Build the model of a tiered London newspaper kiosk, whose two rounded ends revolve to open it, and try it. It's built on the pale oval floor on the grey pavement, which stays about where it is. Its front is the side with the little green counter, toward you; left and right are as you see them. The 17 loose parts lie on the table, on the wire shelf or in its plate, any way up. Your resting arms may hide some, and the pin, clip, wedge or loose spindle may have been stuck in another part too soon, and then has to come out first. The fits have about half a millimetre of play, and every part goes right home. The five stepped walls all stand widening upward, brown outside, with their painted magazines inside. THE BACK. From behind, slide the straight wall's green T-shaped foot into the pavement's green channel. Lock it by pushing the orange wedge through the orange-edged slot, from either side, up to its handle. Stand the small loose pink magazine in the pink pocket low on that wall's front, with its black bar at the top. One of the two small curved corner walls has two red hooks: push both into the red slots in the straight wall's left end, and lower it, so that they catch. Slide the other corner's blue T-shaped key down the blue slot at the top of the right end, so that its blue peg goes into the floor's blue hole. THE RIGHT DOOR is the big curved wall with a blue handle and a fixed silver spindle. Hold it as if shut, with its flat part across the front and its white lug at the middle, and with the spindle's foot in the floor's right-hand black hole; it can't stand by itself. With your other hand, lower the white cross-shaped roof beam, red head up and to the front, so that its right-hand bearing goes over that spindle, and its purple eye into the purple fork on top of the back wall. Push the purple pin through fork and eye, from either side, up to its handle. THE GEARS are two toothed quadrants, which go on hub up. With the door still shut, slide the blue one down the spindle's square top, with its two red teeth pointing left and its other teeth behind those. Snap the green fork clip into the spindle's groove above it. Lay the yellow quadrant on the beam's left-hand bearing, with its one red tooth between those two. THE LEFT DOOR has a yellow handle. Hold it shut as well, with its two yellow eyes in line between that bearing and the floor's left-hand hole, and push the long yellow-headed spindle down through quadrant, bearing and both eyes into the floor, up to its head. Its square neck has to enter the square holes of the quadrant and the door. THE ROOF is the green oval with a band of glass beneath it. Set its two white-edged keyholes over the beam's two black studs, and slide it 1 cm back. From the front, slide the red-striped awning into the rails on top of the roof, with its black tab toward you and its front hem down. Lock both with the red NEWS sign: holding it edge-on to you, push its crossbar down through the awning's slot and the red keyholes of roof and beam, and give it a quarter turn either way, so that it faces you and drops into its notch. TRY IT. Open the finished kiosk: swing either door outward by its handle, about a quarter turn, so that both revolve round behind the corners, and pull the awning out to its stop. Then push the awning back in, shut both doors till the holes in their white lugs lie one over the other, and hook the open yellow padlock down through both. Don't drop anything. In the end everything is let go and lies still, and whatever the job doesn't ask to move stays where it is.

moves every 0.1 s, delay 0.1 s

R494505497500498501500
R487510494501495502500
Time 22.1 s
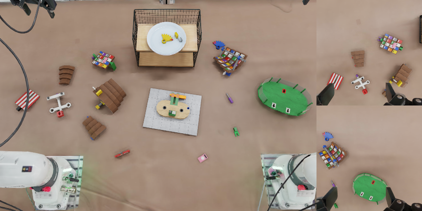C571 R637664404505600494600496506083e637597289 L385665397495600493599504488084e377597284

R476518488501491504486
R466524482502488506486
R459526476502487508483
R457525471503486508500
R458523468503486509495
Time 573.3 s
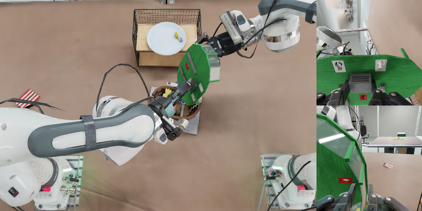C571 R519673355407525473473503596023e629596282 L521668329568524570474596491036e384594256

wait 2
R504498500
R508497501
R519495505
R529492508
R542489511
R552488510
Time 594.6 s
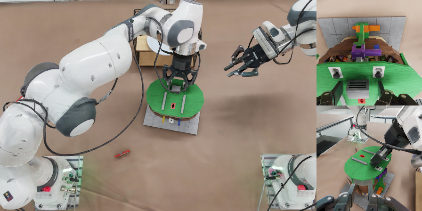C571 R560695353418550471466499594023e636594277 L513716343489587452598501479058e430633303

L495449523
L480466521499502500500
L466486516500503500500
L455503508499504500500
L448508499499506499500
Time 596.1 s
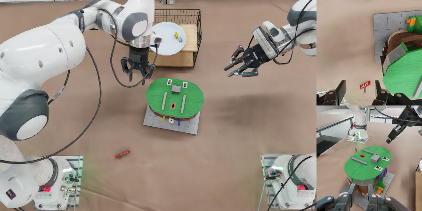C571 R560695353418550471466499594023e636594277 L466713349486588455596502472049e407608294

L448505493501506497494
L448505494501506497494
L449505495502506497493
L449505496502506497500
L450505496502506497500
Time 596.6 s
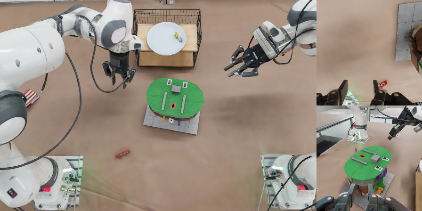C571 R560695353418550471466499594023e636594277 L449716348485589456595501469043e400603289

L450504496502507497500
L450504496502507497500
L450504497502506497500
L451504497502506497500
L451504498502506497500
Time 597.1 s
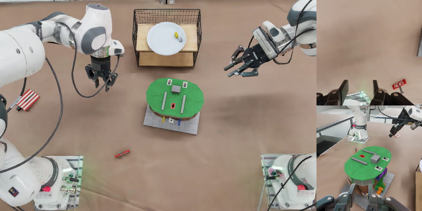C571 R560695353418550471466499594023e636594277 L427721347483589458594501465042e391599285

L451504499502506497495
L451504499502506497495
L451504500503506497493
L451503500503507498500
L451503500503507498500
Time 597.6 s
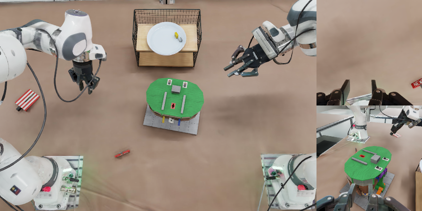C571 R560695353418550471466499594023e636594277 L410725346483590460592501462036e385597282

L451503500503506497500
L451503501503506497500
L450503501503506497500
L450502501502506498500
L451502502502506498500
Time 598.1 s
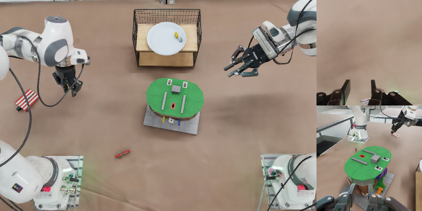C571 R559695353418550471466499594023e636594277 L390729345482591462591501458035e379596279

L451502502503506498500
L451503503503506498500
L451503503503506498500
L450503503503506498500
L450502504503506498500
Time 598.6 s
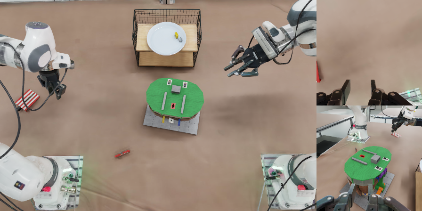C571 R559695353418550471466499594023e636594277 L372734343481591463589501454035e375595278

L449502504503506498500
L449502504503506498500
L449503504503506499500
L448503504502506499500
L448504505502506499500
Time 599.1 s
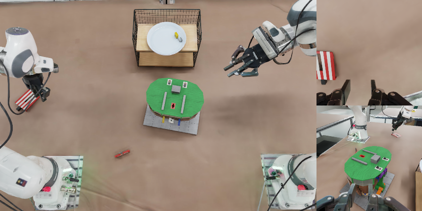C571 R560695353418550471466499594023e636594277 L353737342481592466587500451035e371595277

L447505506502506500500
L445507507502506500500
L443509506501506501500
L442510506500506501500
L441511507500506502500
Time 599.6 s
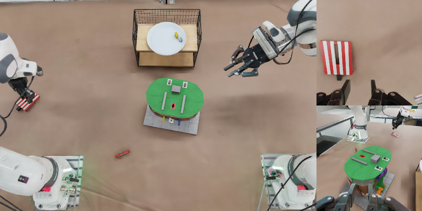C571 R560695353418550471466499594023e636594277 L335740341481594470585500448035e368596278

L439510508500506502500
L446508510500506503500
L453505511499506503500
L466502512499505503500
L476499512498504503500
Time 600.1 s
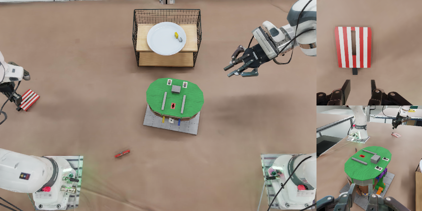C571 R560695353418550471466499594023e636594277 L320744340481594472584500445035e367597283

L483498512498504503500
L485497512499504502500
L486497511499504502500
L486497511499503502500
L487497509499503502500
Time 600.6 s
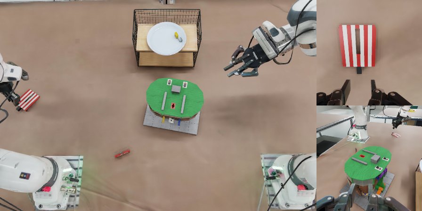C571 R560695353418550471466499594023e636594277 L317744341480594472582501443035e367598285

L491499506
L496500502
hold
hold
L501499499
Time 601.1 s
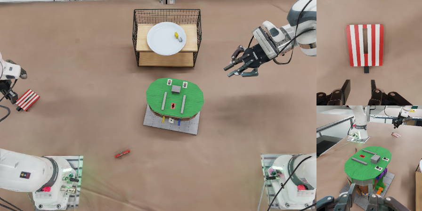C571 R560695353418550471466499594023e636594277 L315744343478593472581502441035e368598288

L501498499
L501498499
L501498499
L502498499
L502498499
L502498499
L502498499
L502498499
L502498500
L502498500
L502498500
L502498500
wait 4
